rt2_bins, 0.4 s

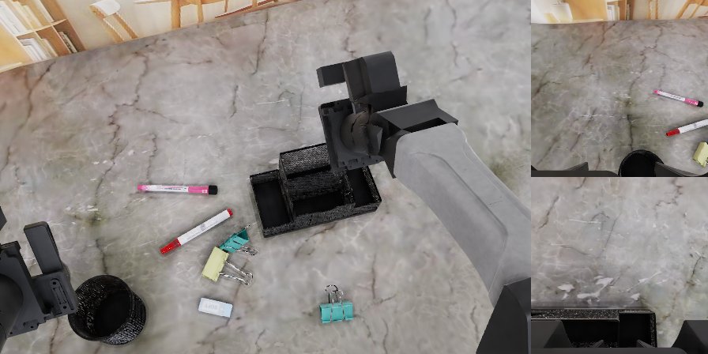R 447 -220 89, 53 -1 -85, -2 -100 0, 35. L 333 227 215, 73 2 -68, 1 -100 -1, 74. Camera 147 1 742, 42 -12 -90, -27 -96 0

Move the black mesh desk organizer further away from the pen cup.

0 130 128 116 128 128 128 136 128 128 128 128 128 128 0
